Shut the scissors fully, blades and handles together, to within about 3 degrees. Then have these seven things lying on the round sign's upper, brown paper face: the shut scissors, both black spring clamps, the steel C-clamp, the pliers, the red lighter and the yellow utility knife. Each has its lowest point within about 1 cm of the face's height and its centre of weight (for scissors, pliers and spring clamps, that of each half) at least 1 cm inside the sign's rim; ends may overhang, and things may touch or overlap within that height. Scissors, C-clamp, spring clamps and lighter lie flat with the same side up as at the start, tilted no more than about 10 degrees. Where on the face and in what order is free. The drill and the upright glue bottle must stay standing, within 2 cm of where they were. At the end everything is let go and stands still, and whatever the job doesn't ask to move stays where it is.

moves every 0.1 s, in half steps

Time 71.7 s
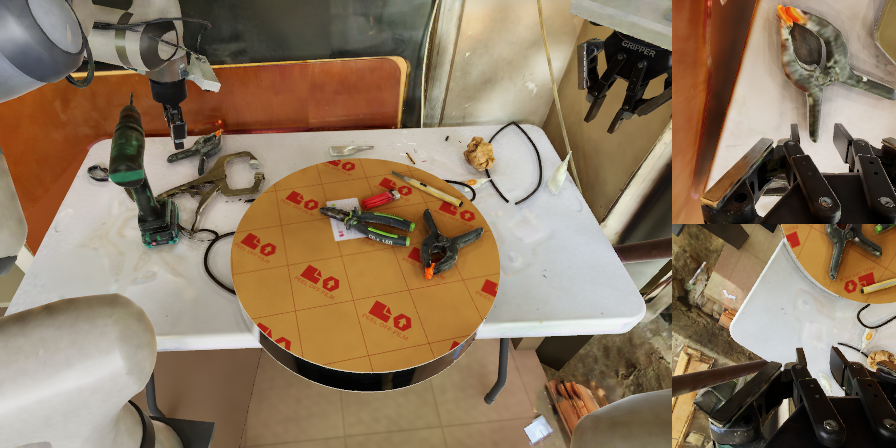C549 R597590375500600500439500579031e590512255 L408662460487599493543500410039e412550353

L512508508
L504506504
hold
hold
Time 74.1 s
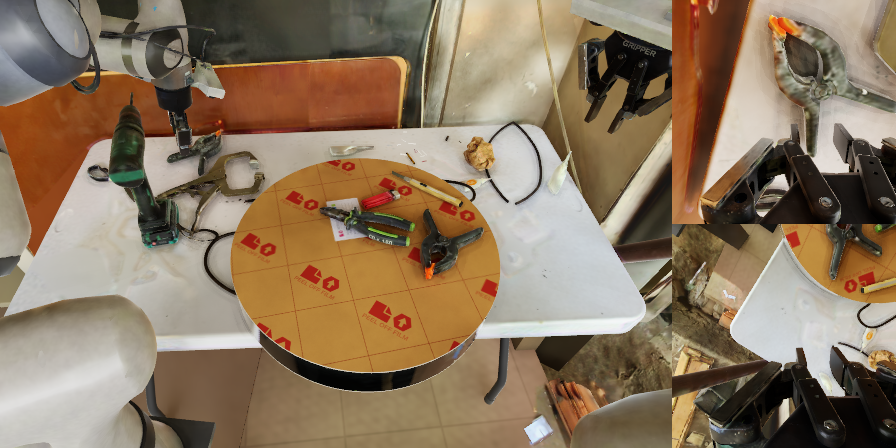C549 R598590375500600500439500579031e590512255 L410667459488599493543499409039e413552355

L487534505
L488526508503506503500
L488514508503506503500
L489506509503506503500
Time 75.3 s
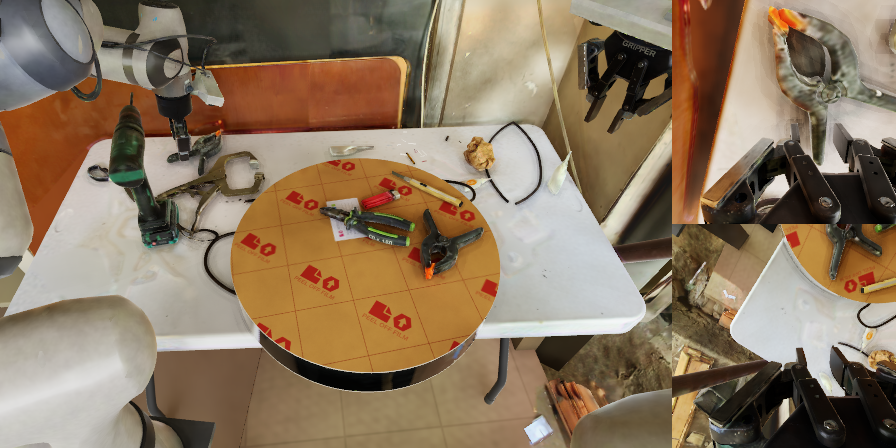C549 R597590375500600500439500579031e590512255 L408671459487599494541500409039e413554355

L500502503500500500461
L499500501500500500477
L497500500500500500484
L497500500500500500484
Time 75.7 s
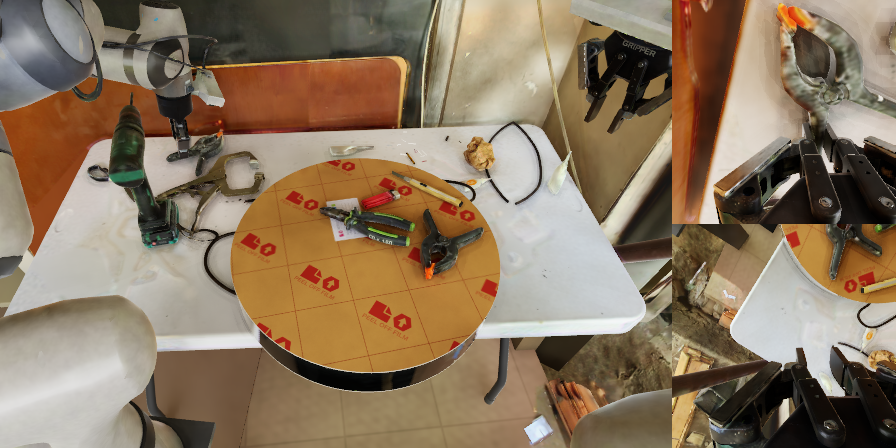C549 R597590375500600500439500579031e590512255 L408671460487599494540500408015e413553355

L499500501500500500485
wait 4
L499478501
L499454501
L519418491500502500490
L541388478499506499490
L570390461497510500490
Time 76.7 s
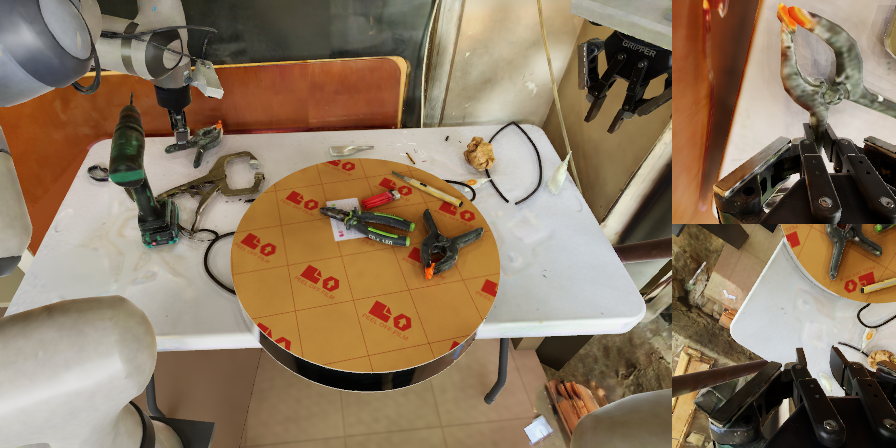C549 R597590375500600500439500579031e590512255 L408666462486599496539502408015e413552355

L592406446496512499490
L603432431494512497490
L579460434496508496490
L576472431494506495490
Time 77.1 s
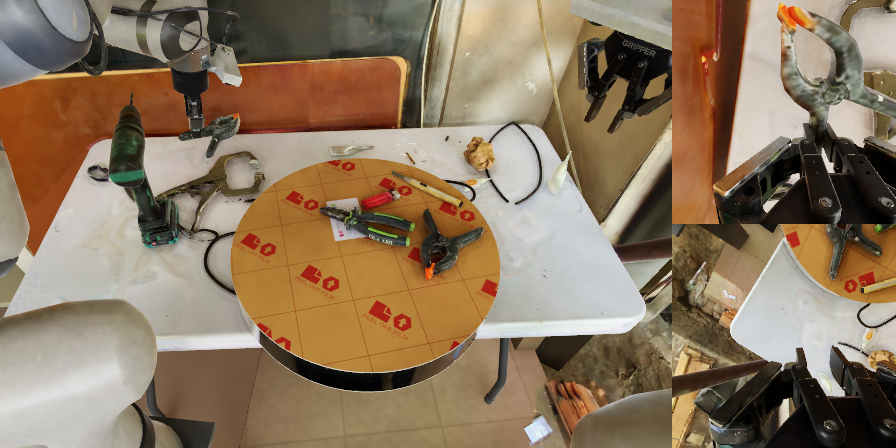C549 R597590375500600500439500579031e590512255 L422655458484599497530502405015e419544350

L576476431497506494490
L587472431497508494490
L572474441498504496490
L576468440498504496490
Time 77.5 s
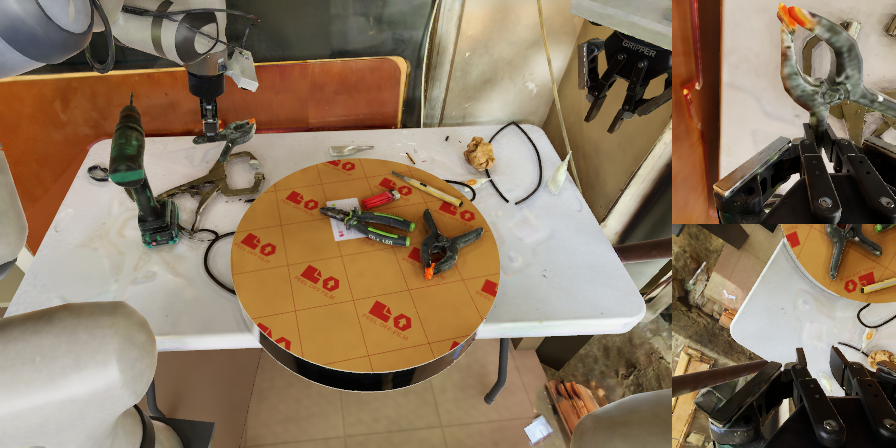C549 R597590375500600500439500579031e590512255 L431654453484599497524501403015e422540348

L579466439498504496490
L589466435500506494490
L569470441
L572470438498502496490
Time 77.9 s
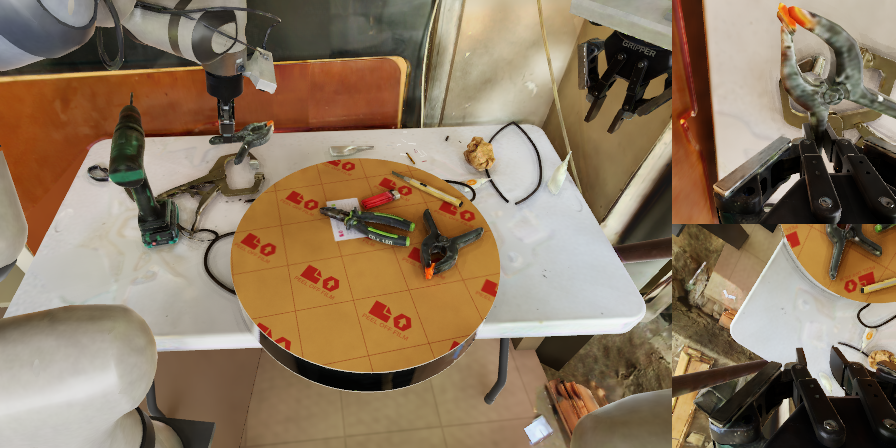C549 R597590375500600500439500579031e590512255 L442652449485599498518500402015e425537346

L575470435500502497490
L586468432500504497490
L569472441
L572470438500502497490
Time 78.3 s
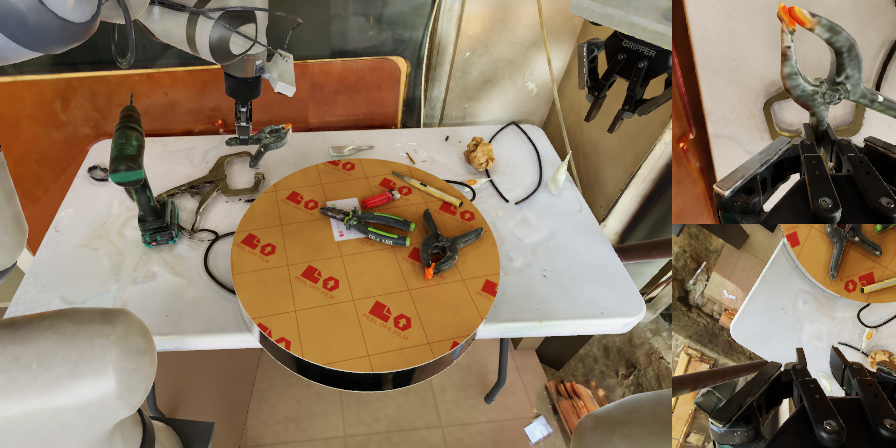C549 R597590375500600500439500579031e590512255 L453650445484599498512500401015e429534343

L573470437498502496490
L583470432498502496490
L565474440
L568472437500500497490
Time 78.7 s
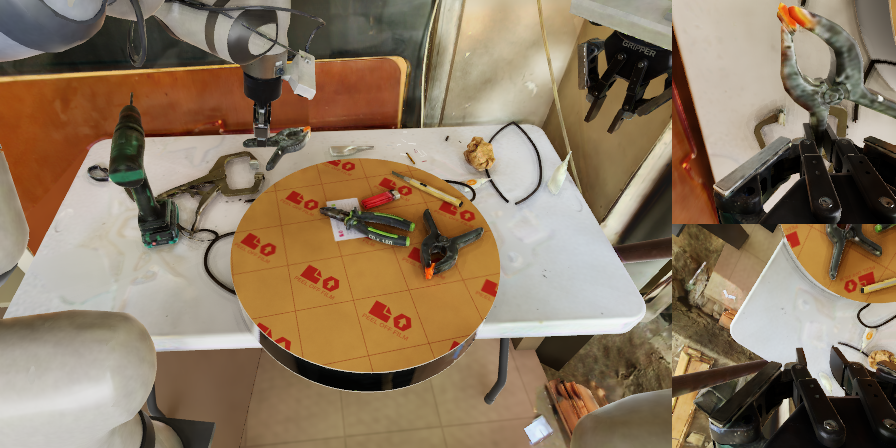C549 R597590375500600500439500579031e590512255 L463648441485599499506500400015e432532341

L570470434500502497490
L580468432500504497490
L561472439
L565472437500500497490
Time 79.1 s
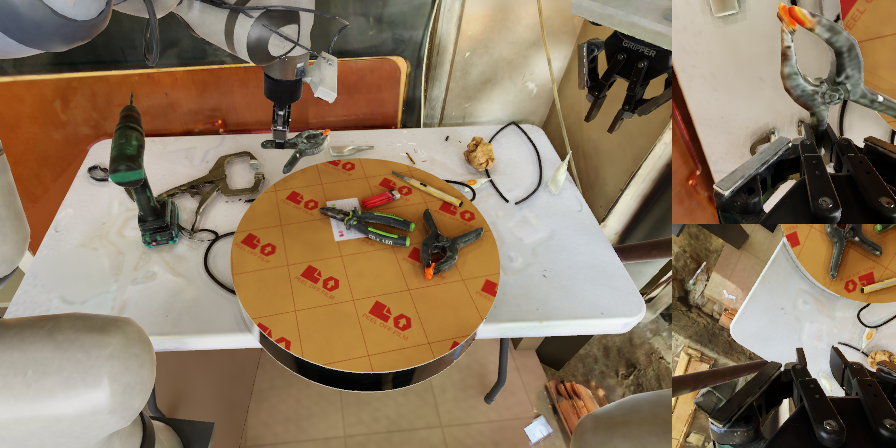C549 R597590375500600500439500579031e590512255 L474646437485599501500501400015e435530339

L566472436499502499490
L577470432499502499490
L558474439
L562474435497500497490
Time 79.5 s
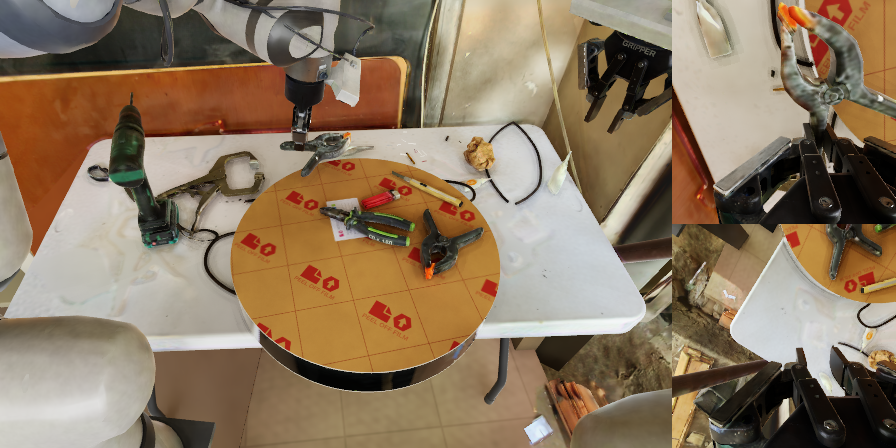C549 R597590375500600500439500579031e590512255 L485644433486599502494501400015e439529338

L563474433496502499490
L567474432496502499490
L552476437
L542492441497498500490
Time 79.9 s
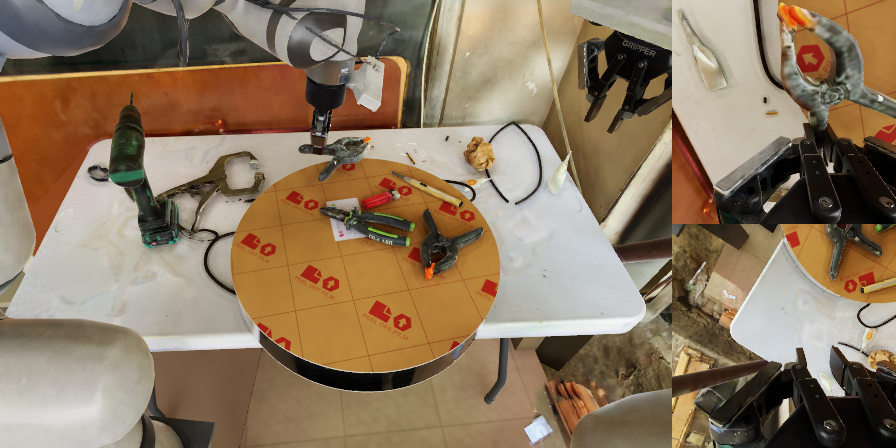C549 R597590375500600500439500579031e590512255 L494643428486599503489501401015e441529337

L530504449
L523514454497496500490
L519518458
L518518465
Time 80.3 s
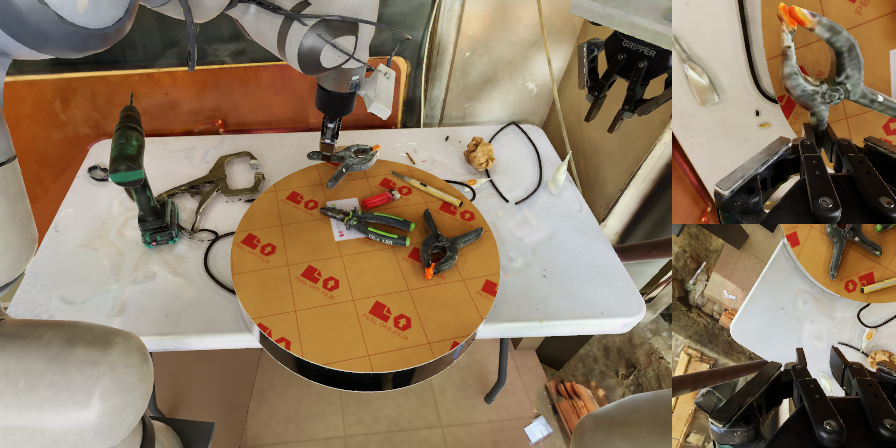C549 R597590375500600500439500579031e590512255 L499644425486599502487500401015e443529336

L514514472
L509516478
L503518481
L502522483
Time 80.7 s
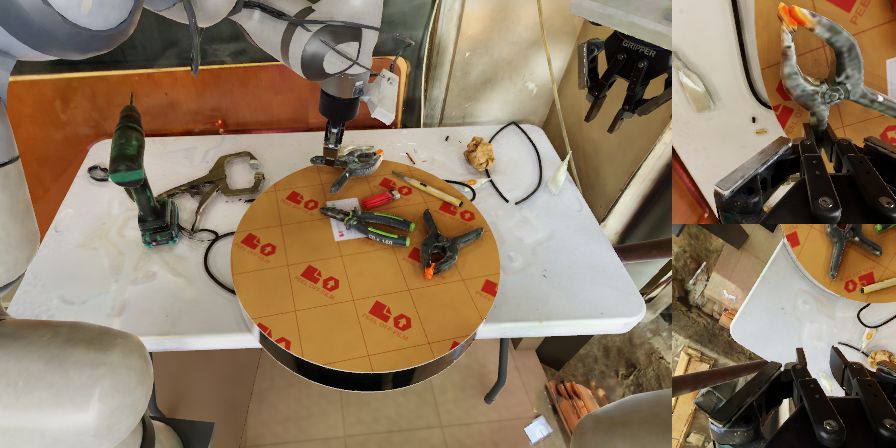C549 R597590375500600500439500579031e590512255 L500647423486599501487500401015e444529337

L501524484
L501522484
L501514484
L501508484
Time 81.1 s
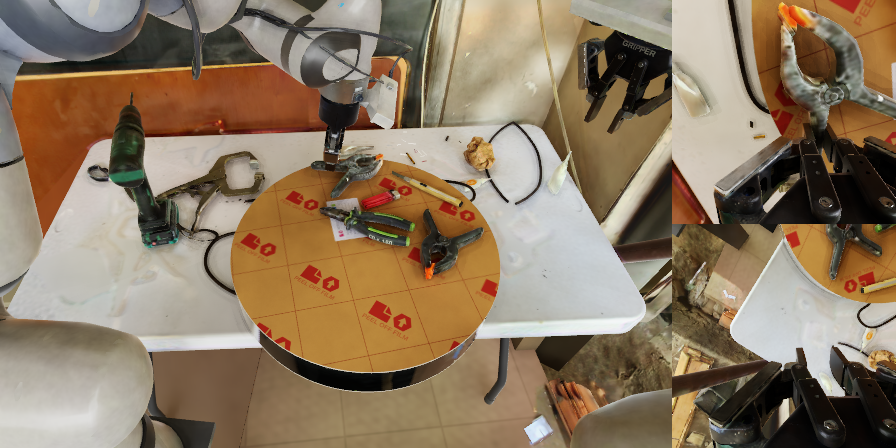C549 R597590375500600500439500579031e590512255 L501650423487599501487499401015e444530338

L499502486
L499500486
L499500486
L498500487
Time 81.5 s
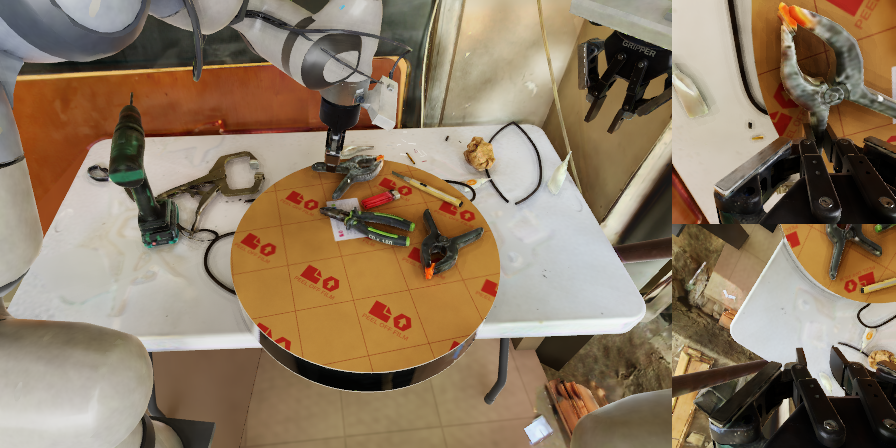C549 R597590375500600500439500579031e590512255 L501650422487599501489499401015e444530338

L497498489
L494494492
L494492495
L494490497
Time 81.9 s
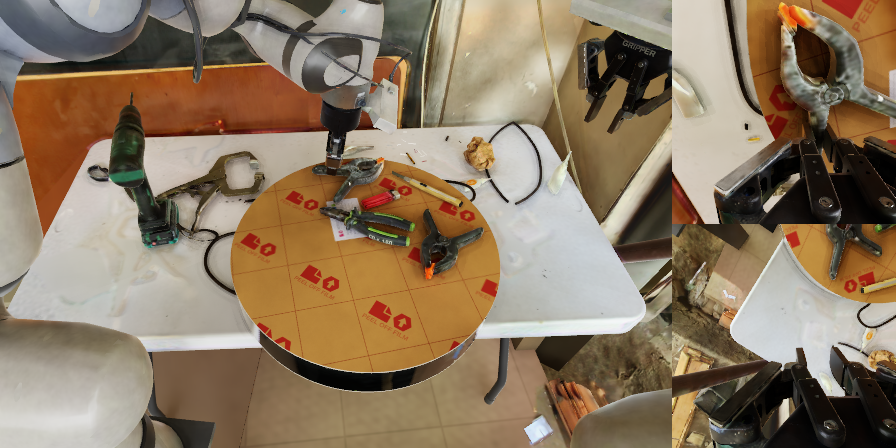C549 R597590375500600500439500579031e590512255 L501651421486599501490499400015e444530337

L494490497
L496492499
L496498499
hold
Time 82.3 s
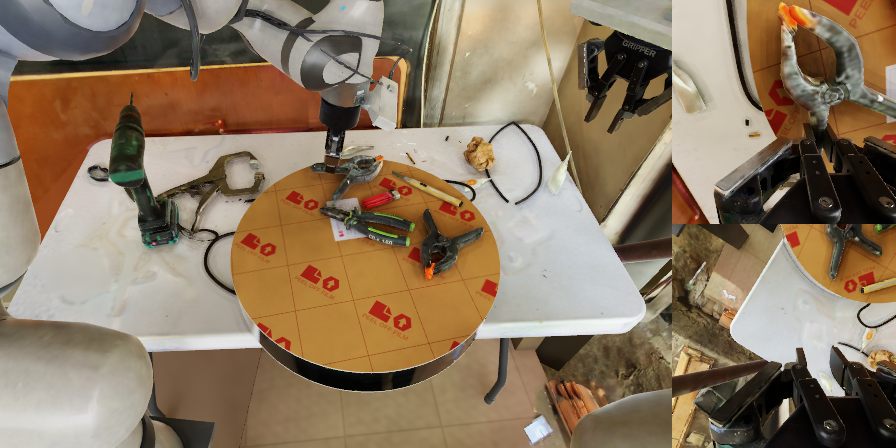C549 R597590375500600500439500579031e590512255 L500649421486599502490500400015e444529336

hold
hold
hold
L503502503
L503502503
L503502503
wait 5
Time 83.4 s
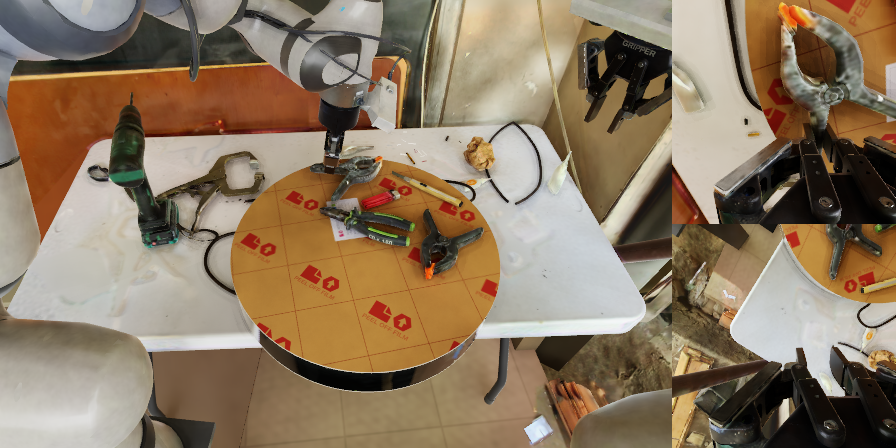C549 R597590375500600500439500579031e590512255 L500650421486599502490500400015e444529336

L503500503499502499518
L503498503499502499518
L503472503499502499518
L501448501499502499510
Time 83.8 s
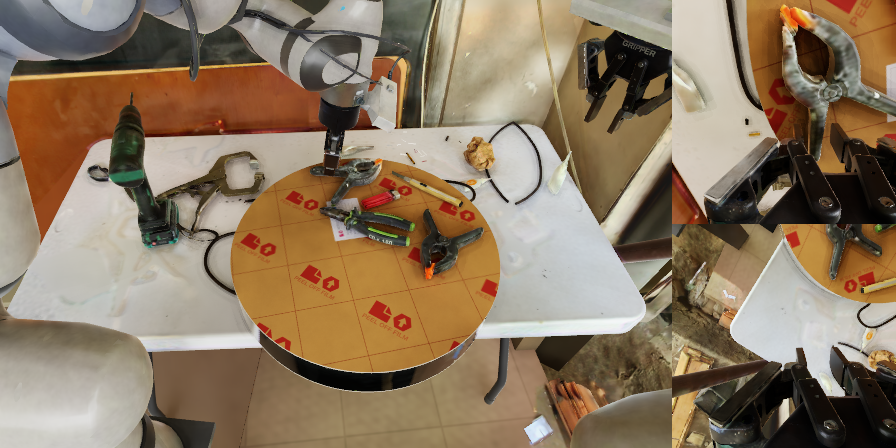C549 R597590375500600500439500579031e590512255 L500649421486599502490500400033e444529336

L473422506499496501500
L442404504497488503500
L417426506496484504500
L404458505494482503500
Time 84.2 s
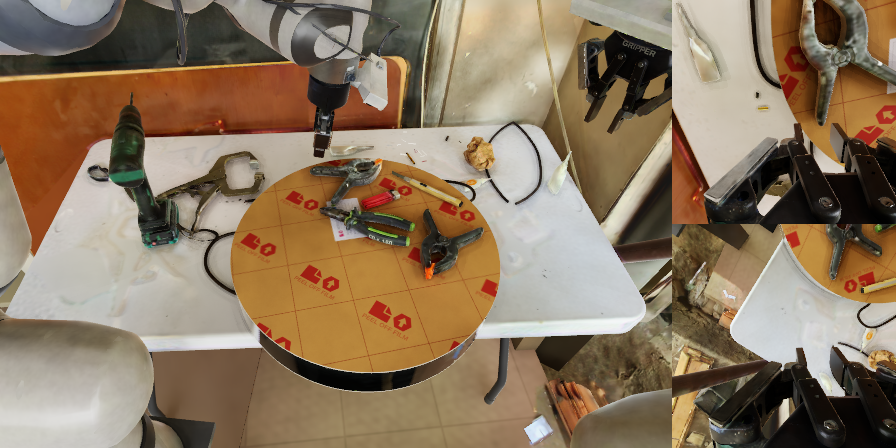C549 R597590375500600500439500579031e590512255 L493639425484599503497503400033e442526333

L401492502494480503500
L426510492493486502500
L429520489493484502500
L430522491494484500500
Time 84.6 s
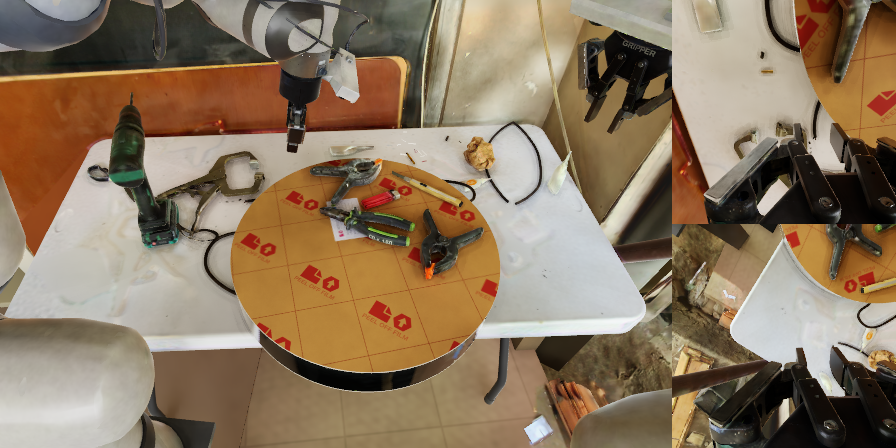C549 R597590375500600500439500579031e590512255 L479640428481598501505502400033e439525332

L423522495494480500500
L437518495496482499500
L438518497497480500500
L435522500497478500500
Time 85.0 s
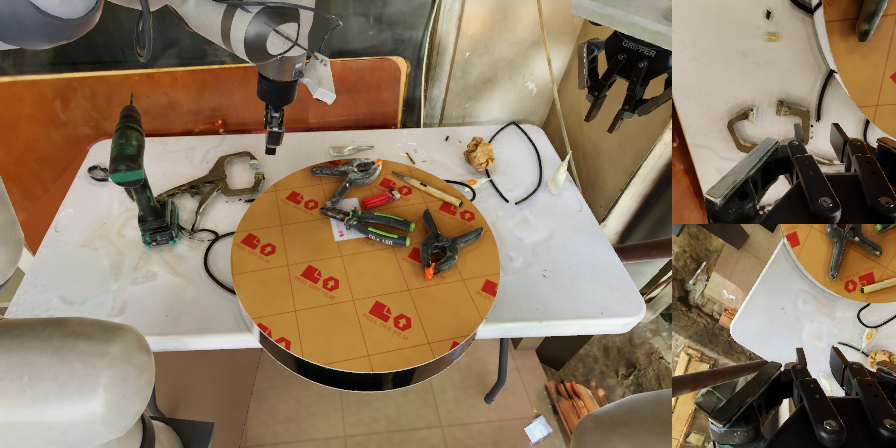C549 R597590375500600500439500579031e590512255 L468642429479598498513501401033e437525332

L428526502497476500500
L442524501497480500500
L439528504497478500506
L435530506497478500506
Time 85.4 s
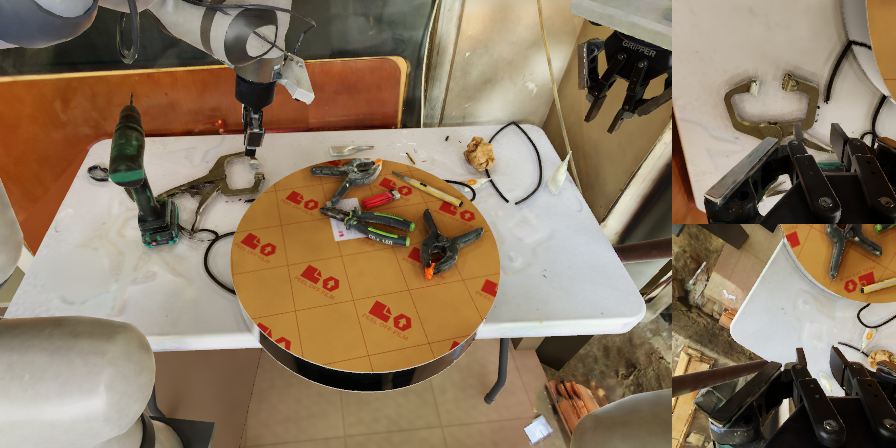C549 R597590375500600500439500579031e590512255 L456644431477597496523501403036e435526333

L428534511497476500506
L444530508499480499500
L440532513497480500500
L437532513497478500500
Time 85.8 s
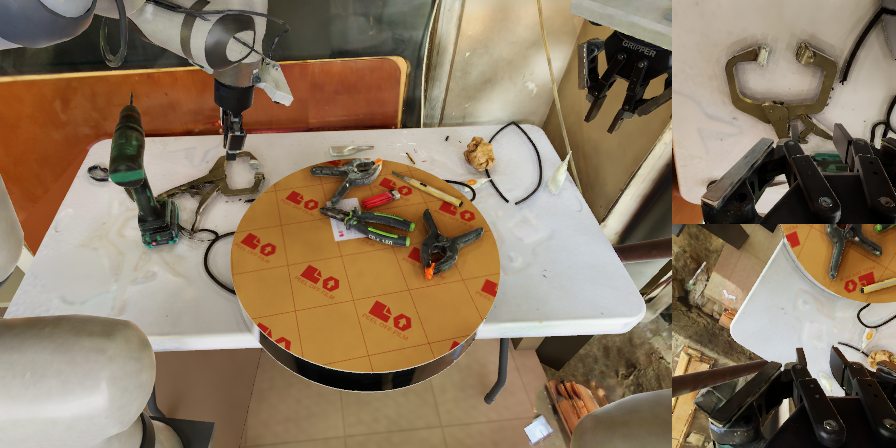C549 R597590375500600500439500579031e590512255 L445648432476597493532501405039e433527335

L427534518497476500500
L444528520497480500500
L446536524497480500500
L453542522497482500500
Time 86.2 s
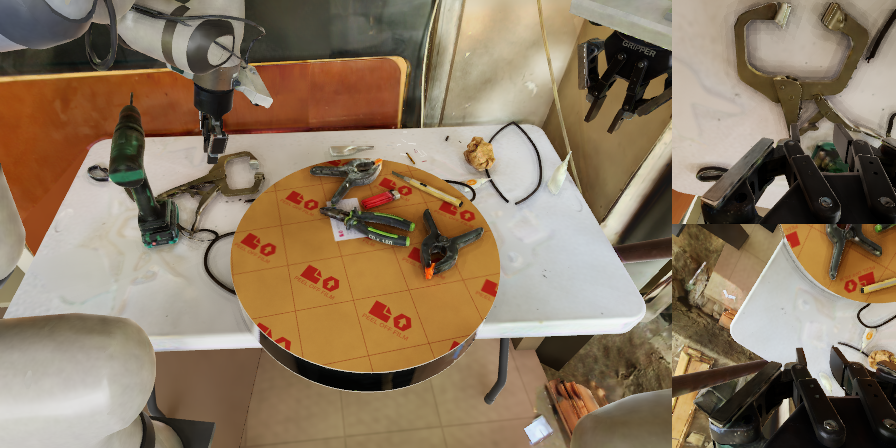C549 R597590375500600500439500579031e590512255 L434651433475596490540501408039e431529337

L456546522497482500500
L460546520497484500500
L468540520499486499500
L484538518500490500509
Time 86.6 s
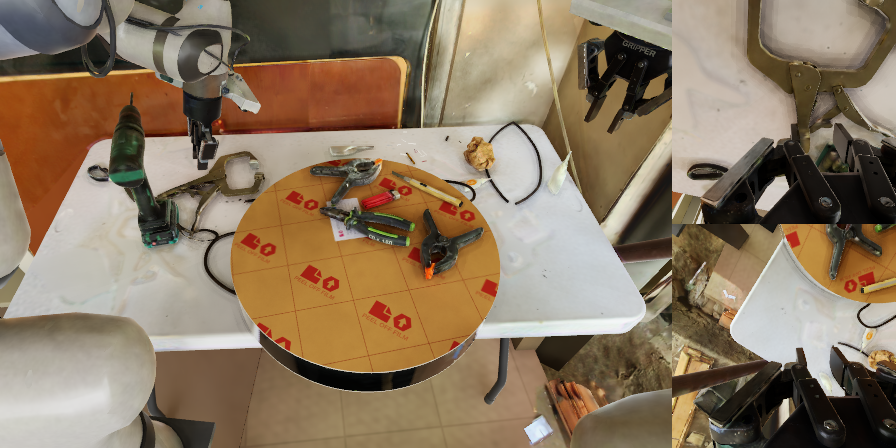C549 R597590375500600500439500579031e590512255 L427657434475596487546500411039e429532341

L495534514500492500509
L502532513500494500508
L503528511
L501528511
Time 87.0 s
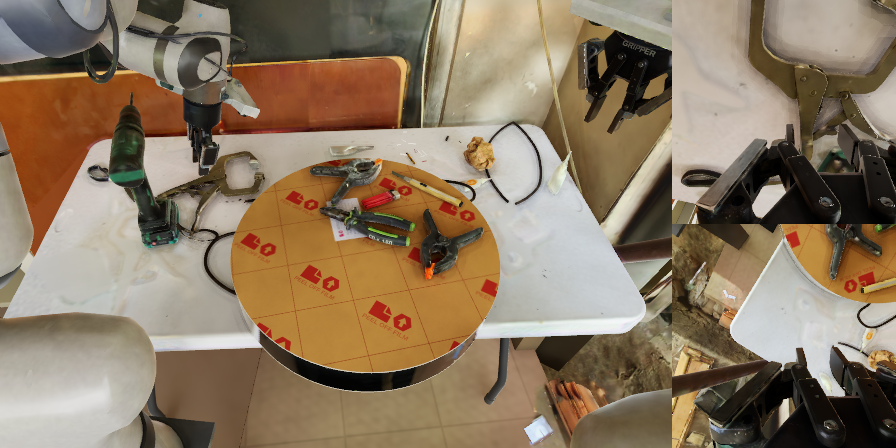C549 R597590375500600500439500579031e590512255 L427661435476596487547500412048e428534343

L498526511
L498528511
L498524511
L501518511
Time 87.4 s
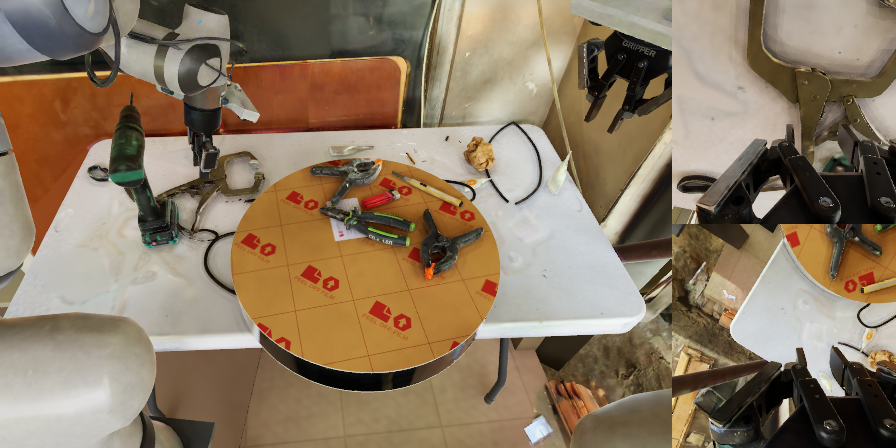C549 R597590375500600500439500579031e590512255 L426663435476596487548500412048e428535344

L501512511
L501508511
L501506511
L500506508
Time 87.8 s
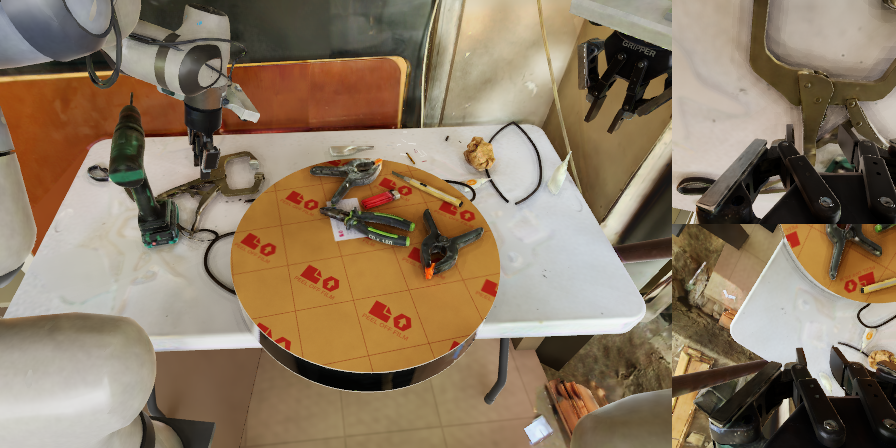C549 R597590375500600500439500579031e590512255 L426664435477596487548500412048e428535344

L500506506
L500504503
hold
hold
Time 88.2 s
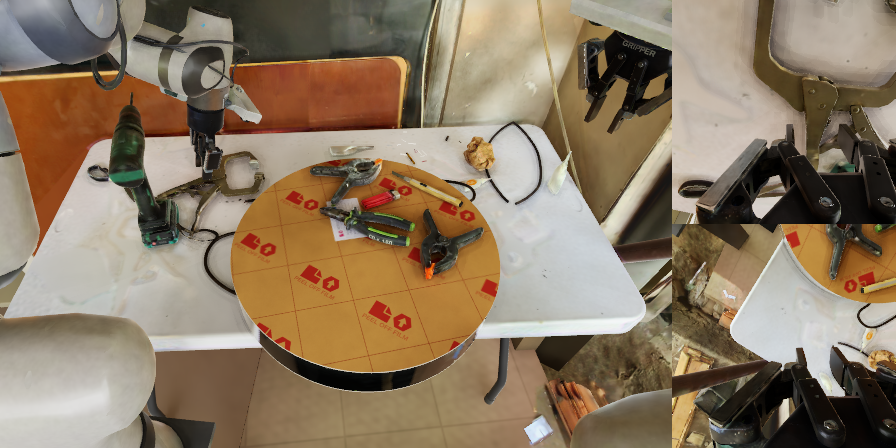C549 R597590375500600500439500579031e590512255 L427665437476596487548500412048e429536346

L497496497
L497496497
L498496496
L498498496
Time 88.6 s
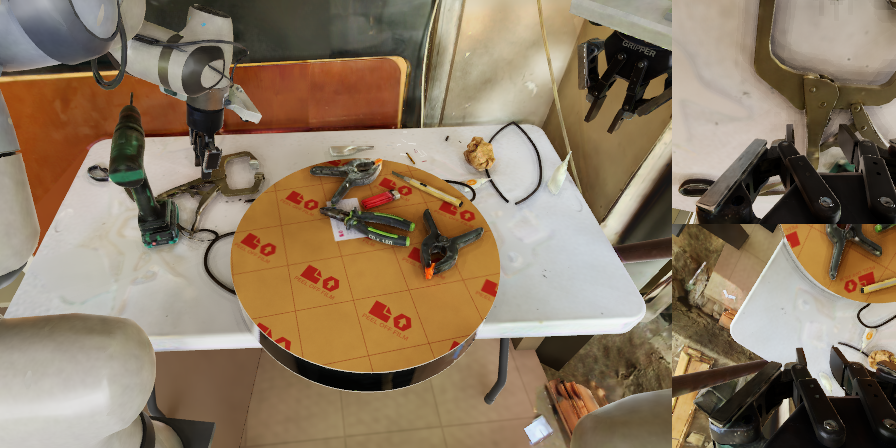C549 R597590375500600500439500579031e590512255 L426665437476596487549500413048e429537346

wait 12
L497498500
L494498500
L494500500
L496504502
L497512500
L499520501
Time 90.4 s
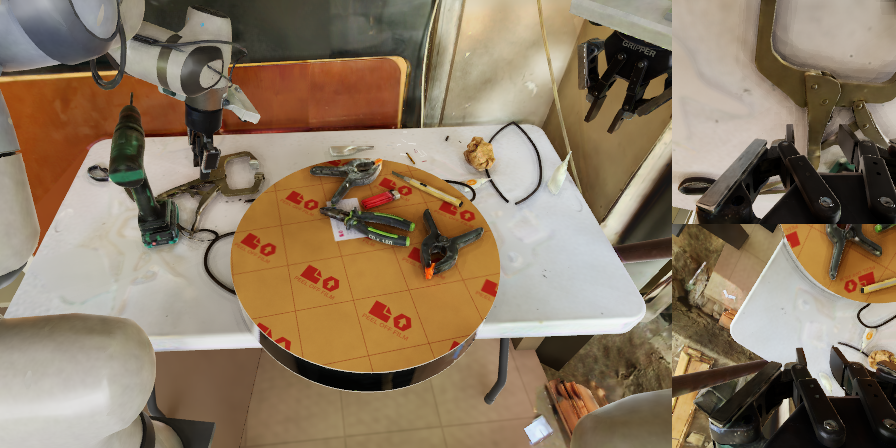C549 R597590375500600500439500579031e590512255 L425665436475596486549500413048e429537346

L501526501
L502532504
L503534506
L503536508
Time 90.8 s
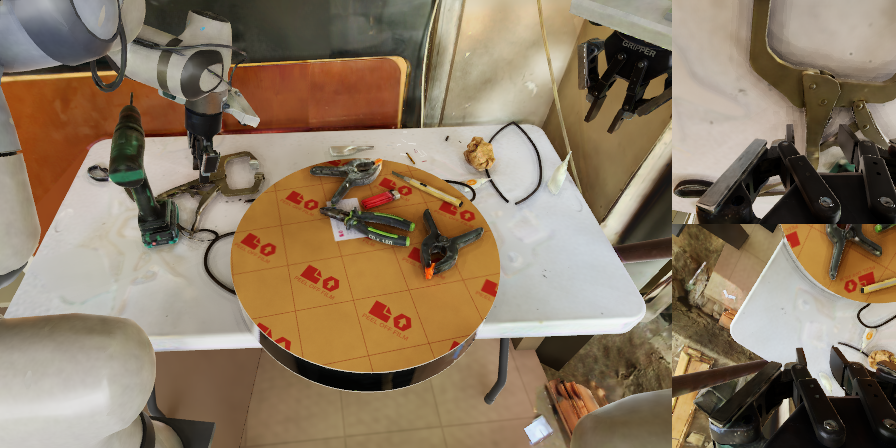C549 R597590375500600500439500579031e590512255 L425667435475596485549499413048e429537346

L505532510
L503526511
L503520511
L505516513
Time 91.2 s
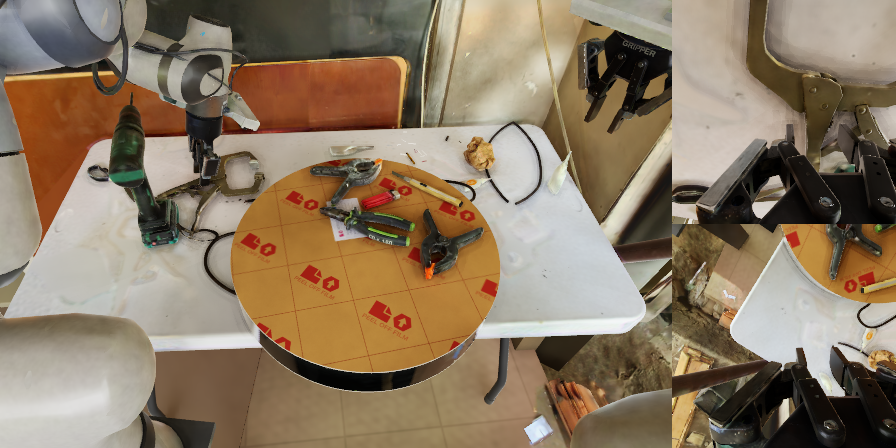C549 R597590375500600500439500579031e590512255 L425669435475596485548499413048e428538347

L505516513
L505516513
L505514510
L503512508
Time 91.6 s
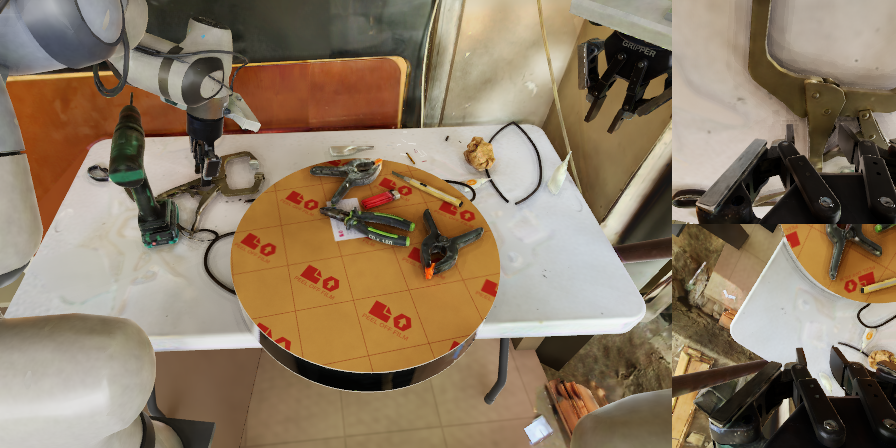C549 R597590375500600500439500579031e590512255 L425670436476596486548500412048e428538347

L502506507500502500460
L500500506500502500460
L500496506500500500460
L499496507500500500469
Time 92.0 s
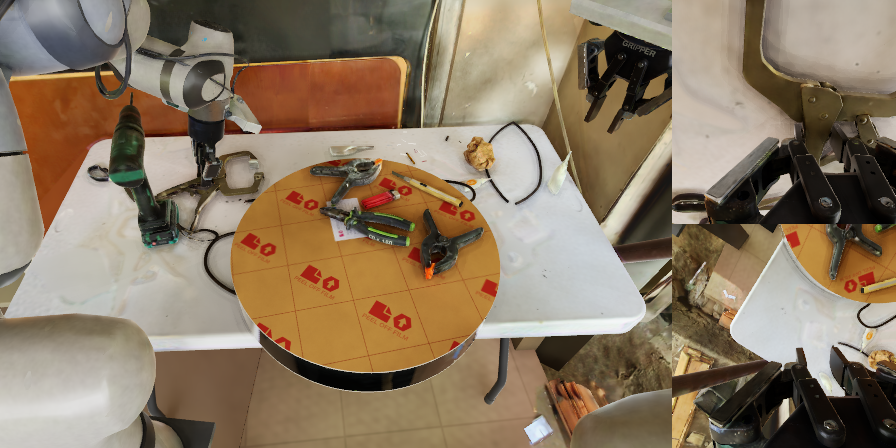C549 R597590375500600500439500579031e590512255 L426671436476596486548500412032e429539348

L499496507500500500469
L500496506500500500469
L499496504
L500496503
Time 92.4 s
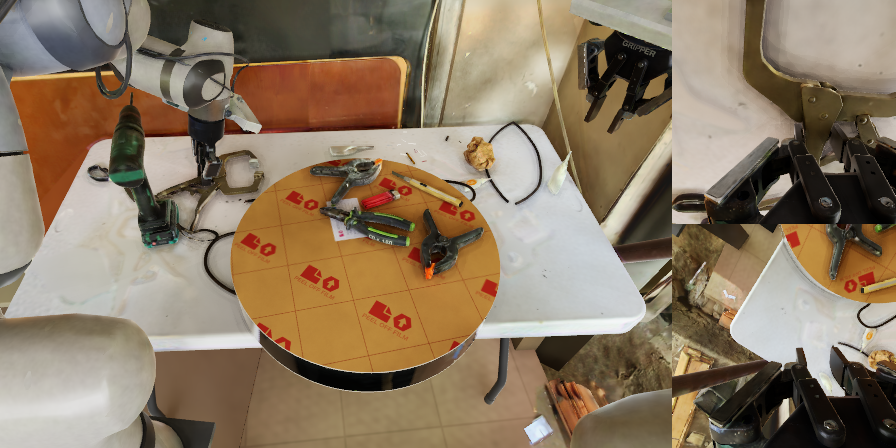C549 R597590375500600500439500579031e590512255 L426671437476596487548500412032e429539348

L500496500
L500496500
L500472497
L500448497
L503402497
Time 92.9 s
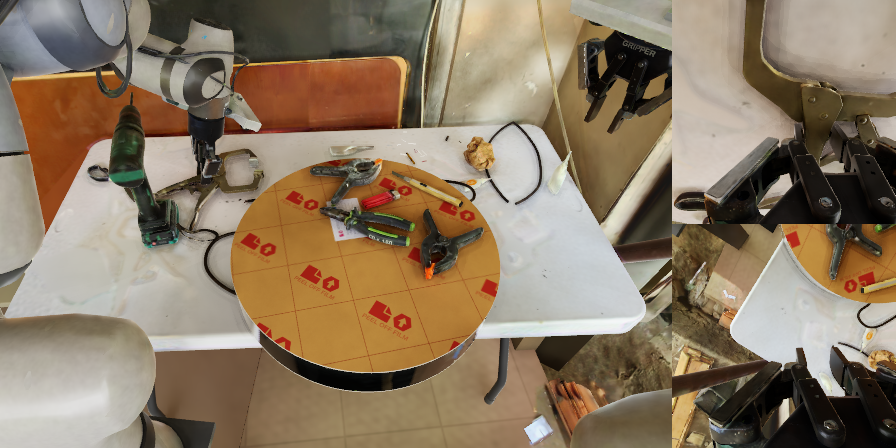C549 R597590375500600500439500579031e590512255 L425670438475596487548500412032e429539348

L504360496
L517328494500506497490
L521356486498506496490
L532356483498508493490
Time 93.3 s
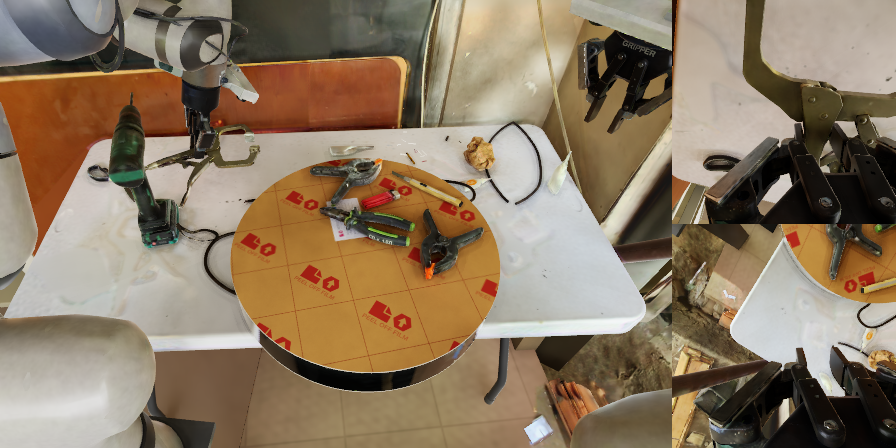C549 R597590375500600500439500579031e590512255 L425654440473595488548502412032e430534343

L557398473498518493490
L581428470495528493490
L586452467495530493490
L587468446495534493490
